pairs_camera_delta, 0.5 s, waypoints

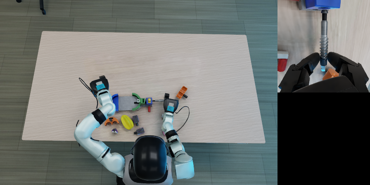R 170 51 1191, -4 -21 98, -5 -98 -21, 15, tips -10 71 124, -9 93 122, -47 42 56. L -178 -5 987, -2 31 95, -16 -94 30, 94, tips 19 25 124, 20 136 130, 46 40 54. Camera 1200, 1 -30 -95

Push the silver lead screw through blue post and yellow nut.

R: position x=-9 y=+1 z=-1 rotation rx=-2.2 ry=+0.6 rz=+0.3 grip=-15 index index_x=+0 index_y=+0 index_z=+0 | L: position x=+0 y=+0 z=+0 rotation rx=+0.0 ry=+0.0 rz=-0.1 index index_x=+0 index_y=+0 index_z=+0
